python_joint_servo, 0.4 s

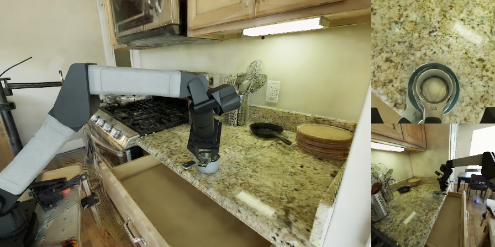R joints -17 136 130 -66 -32 -57, 507 -91 74, 40 42 -81, 72 -70 -1, 41. Camera 222 -498 361, 45 83 -33, 87 -48 -3
arm.servo_j([-0.289, 2.381, 2.276, -1.150, -0.551, -0.995])
arm.gripper.move(0.041)

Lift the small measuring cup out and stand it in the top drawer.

arm.servo_j([-0.280, 2.399, 2.285, -1.160, -0.542, -0.999])
arm.gripper.move(0.038)
